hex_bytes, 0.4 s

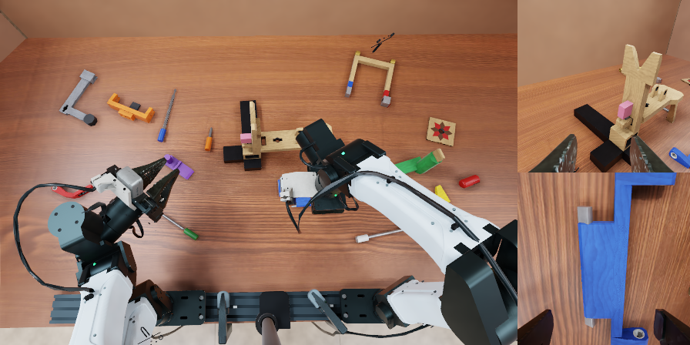R 141 716 186, 0 100 7, -6 -7 100, 66. L -178 589 200, 65 5 76, 76 -6 -64, 35. Camera 787, 0 95 31, 100 0 0

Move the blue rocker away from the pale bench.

80080080080080080049E8028097F67E680080D9EF
